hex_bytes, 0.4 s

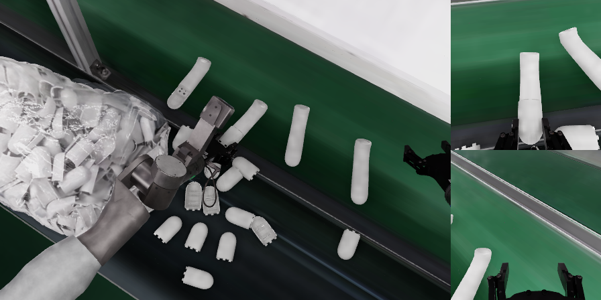R 410 987 420, -10 57 81, 99 0 13, 70. L 1 1058 467, 47 67 58, 78 0 -63, 32. Camera 1086, 0 92 39, 100 0 0

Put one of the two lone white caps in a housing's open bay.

8008008008008008000008097FB7FA800800800A8A
